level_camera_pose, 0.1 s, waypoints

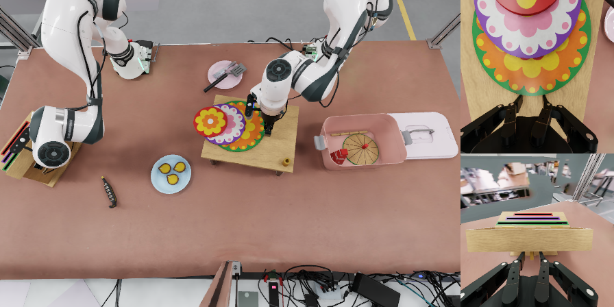R -726 821 313, -68 68 28, 38 0 93, 36. L 135 870 425, 4 100 -2, 17 1 99, 51. Camera 1046, -2 94 34, 100 2 0
R319705328432568528538500593036 L534718356504600498517501599051

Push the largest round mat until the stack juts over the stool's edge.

R319705328432568528538500592036 L525719356504600499518500598050
